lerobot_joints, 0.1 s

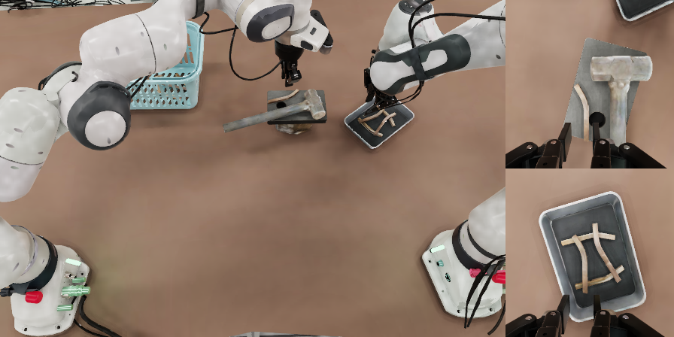R joints 19 3 2 -144 0 147 91, 437 -363 107, 0 0 -100, -94 -35 0, 29. L joints -44 57 -23 -49 19 104 17, 474 -109 186, 2 -4 -100, -97 -23 -1, 28. Camera -245 9 1071, 45 -1 -89, -4 -100 -1
{"right_j1.pos": 18.8, "right_j2.pos": 2.9, "right_j3.pos": 1.9, "right_j4.pos": -143.5, "right_j5.pos": -0.4, "right_j6.pos": 147.4, "right_j7.pos": 91.0, "right_grip.pos": 32, "left_j1.pos": -43.5, "left_j2.pos": 56.8, "left_j3.pos": -22.9, "left_j4.pos": -48.6, "left_j5.pos": 19.3, "left_j6.pos": 104.3, "left_j7.pos": 16.8, "left_grip.pos": 31}

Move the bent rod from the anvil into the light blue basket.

{"right_j1.pos": 18.2, "right_j2.pos": 8.5, "right_j3.pos": 0.5, "right_j4.pos": -143.4, "right_j5.pos": -0.2, "right_j6.pos": 153.5, "right_j7.pos": 88.4, "right_grip.pos": 32, "left_j1.pos": -42.8, "left_j2.pos": 57.4, "left_j3.pos": -22.6, "left_j4.pos": -52.3, "left_j5.pos": 19.5, "left_j6.pos": 109.3, "left_j7.pos": 15.6, "left_grip.pos": 31}
